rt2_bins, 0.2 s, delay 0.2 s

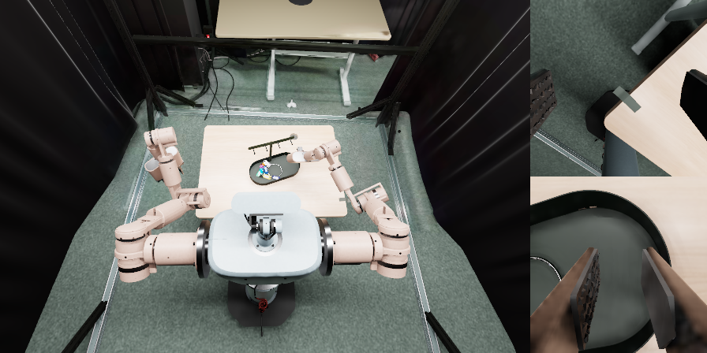R 596 -184 65, 44 21 -87, 12 -98 -17, 26. L 426 425 183, 2 0 -100, 69 -73 2, 82. Camera -191 16 1357, 47 -2 -88, -2 -100 2

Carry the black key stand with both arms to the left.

0 128 125 128 124 124 133 176 128 128 128 128 128 128 1
